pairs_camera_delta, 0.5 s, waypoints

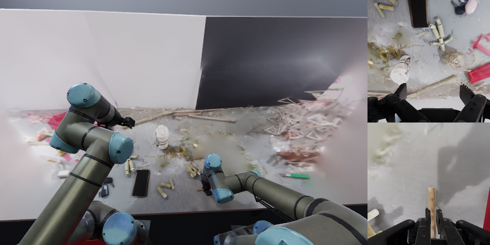R 124 391 921, -3 70 71, 16 71 -69, 12. L -291 16 736, -2 30 95, -100 -7 0, 88. Camera 962, 3 -70 -71

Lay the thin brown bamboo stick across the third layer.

R: position x=-47 y=-98 z=+26 rotation rx=+0.2 ry=-15.2 rz=-14.1 grip=-12
